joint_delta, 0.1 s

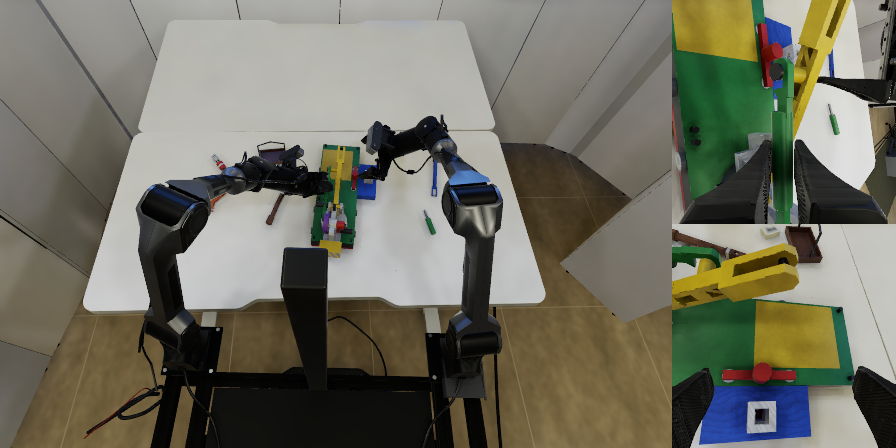R joints 7 133 -107 49 57 -106, 501 -90 123, 20 67 -71, 98 -7 21, 99. L joints -25 111 -69 -74 32 37, 393 12 127, 31 -71 -64, -14 -69 71, 14. Camera -198 -17 968, 50 0 -87, 3 -100 2

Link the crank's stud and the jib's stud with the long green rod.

R500500500500500500501 L511529457560533417487
